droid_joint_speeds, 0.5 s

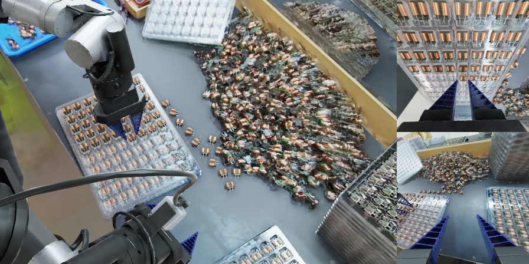R joints 43 -26 11 -141 -17 32 -83, 255 -213 129, 79 20 -59, 14 -98 -15, 70. L joints -40 40 -54 -104 54 78 -56, 289 72 44, -1 -17 -98, 100 -9 0, 28. Camera 115 -467 914, 30 44 -85, 82 -57 0

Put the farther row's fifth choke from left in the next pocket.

[-0.85, -0.76, -0.11, 0.73, -1.93, 0.02, 0.34, 0.75, -0.03, 0.04, 0.03, -0.08, 0.04, 0.06, -0.03, 0.74]
